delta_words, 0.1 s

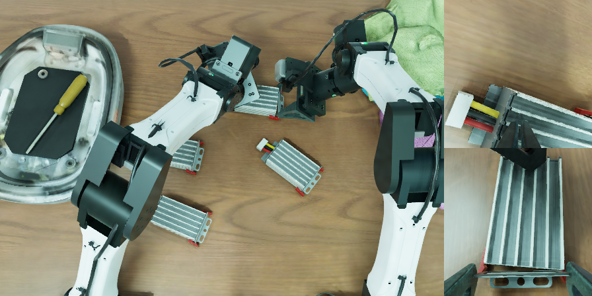R 138 872 418, -70 71 4, 7 1 100, 64. L 41 860 434, 21 86 46, 91 -34 23, 3. Camera 906, 1 94 33, 100 -1 0

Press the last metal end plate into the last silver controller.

R right 15 near 1 cw 1 tipright 1 close 14 L right 3 down 7 near 4 tipnear 1 cw 1 open 1
